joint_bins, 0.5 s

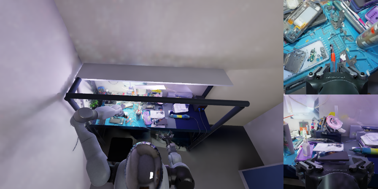R joints -106 73 31 127 12 -14 -1, 416 -219 109, 95 14 -29, 15 -99 0, 102. L joints -40 -53 115 -86 -121 31 -4, 568 194 43, 25 -20 -95, -48 -87 5, 20. Camera -64 15 1239, 64 1 -77, 4 -100 2

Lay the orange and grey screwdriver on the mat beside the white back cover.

128 128 128 128 128 128 128 255 89 162 152 64 128 100 93 49
